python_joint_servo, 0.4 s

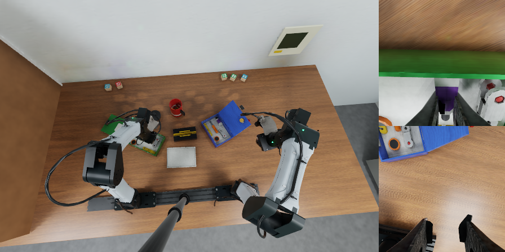R joints -34 74 71 -78 -9 -46, 210 -355 215, 21 4 -98, 21 -98 0, 38. L joints -11 108 62 -42 0 16, 314 184 20, 1 -1 -100, -46 -89 0, 16. Camera 55 -27 896, 34 -2 -94, -8 -100 -1
right.servo_j([-0.589, 1.296, 1.241, -1.361, -0.156, -0.798])
right.gripper.move(0.038)
left.servo_j([-0.200, 1.887, 1.081, -0.736, -0.003, 0.282])
left.gripper.move(0.016)

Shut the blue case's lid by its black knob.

left.gripper.move(0.031)
